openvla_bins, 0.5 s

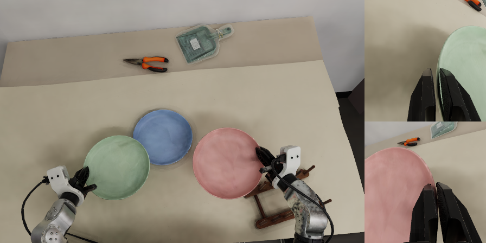R 208 80 895, -45 -62 64, 87 -13 48, 5. L -278 139 948, 13 -55 83, 88 -32 -35, 4. Camera 1015, 0 -41 -91

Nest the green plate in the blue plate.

128 128 128 128 128 128 0 204 63 158 126 125 130 0
